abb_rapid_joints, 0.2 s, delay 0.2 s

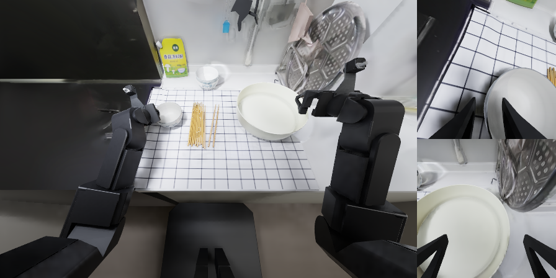R joints -8 19 -11 -120 -21 0 73, 547 -317 179, 84 -1 -54, -1 -100 0, 99. L joints 10 -17 -10 106 25 30 -61, 583 248 61, 73 -4 -68, 19 -94 27, 33. Torso joints 40. Base. Camera 219 23 483, 50 0 -86, 0 -100 0
T_ROB_R: MoveAbsJ [-8.5,18.7,-11.2,-120.0,-21.3,-0.3,73.3], vmax, fine, tool0;
T_ROB_R: g_MoveTo 98.9;
T_ROB_L: MoveAbsJ [9.8,-16.5,-10.1,105.6,25.2,29.8,-61.1], vmax, fine, tool0;
T_ROB_L: g_MoveTo 32.8;
Set_torso [40.0];
Set_base [0.0,0.0,0.0];

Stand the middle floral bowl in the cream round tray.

T_ROB_R: MoveAbsJ [-9.9,18.4,-9.4,-119.5,-19.3,-1.2,73.8], vmax, fine, tool0;
T_ROB_R: g_MoveTo 56.0;
T_ROB_L: MoveAbsJ [10.6,-16.4,-10.1,105.9,24.7,30.9,-64.7], vmax, fine, tool0;
T_ROB_L: g_MoveTo 32.4;
